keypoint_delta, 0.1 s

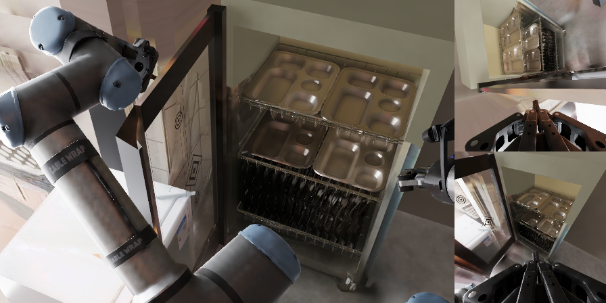R 338 610 576, -12 67 73, 98 -3 19, 0. L -167 572 837, 35 71 61, -36 71 -61, 0. Camera 1179, 0 69 72, 100 0 0

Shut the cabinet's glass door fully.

R500500500505500501496500499 L510500496501497502498503497
